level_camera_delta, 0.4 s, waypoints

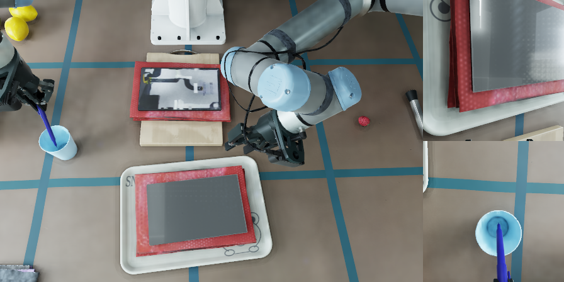R -380 629 371, 0 100 1, -100 0 -8, 12. L 99 704 302, -54 84 -5, -83 -55 -7, 60. Camera 799, 4 91 41, 100 -5 0

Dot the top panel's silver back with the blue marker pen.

R500475499500500500488 L498502514500500498499
